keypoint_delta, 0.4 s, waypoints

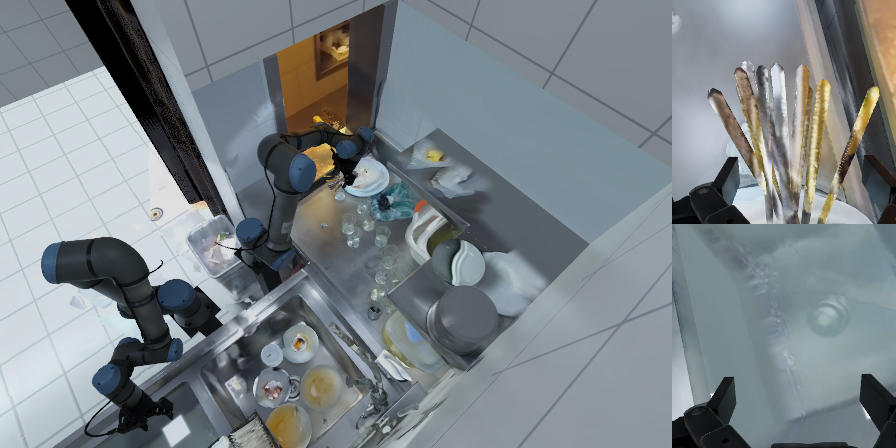R -610 1472 49, 27 89 -37, -92 12 -38, 88. L 24 1447 1102, -39 91 -16, -49 -6 87, 87. Camera 1900, 1 86 51, 100 -1 0

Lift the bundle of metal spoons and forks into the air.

R500500500504500502496501499 L498500495513501479489498521
